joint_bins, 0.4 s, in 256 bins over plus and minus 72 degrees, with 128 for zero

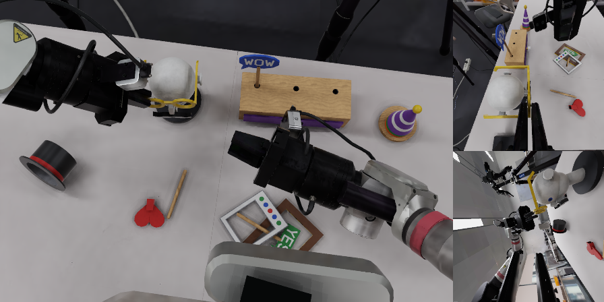R joints -46 -34 72 -55 -14 -57 45, 324 19 193, 24 97 6, -34 14 -93, 22. L joints -41 48 -26 -67 -79 -66 0, 394 196 172, 8 -70 -70, -99 -11 -1, 4. Camera 129 11 934, 24 3 -97, 13 -99 0

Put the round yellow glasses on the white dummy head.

128 128 128 128 128 128 128 67 124 124 127 137 127 128 132 0
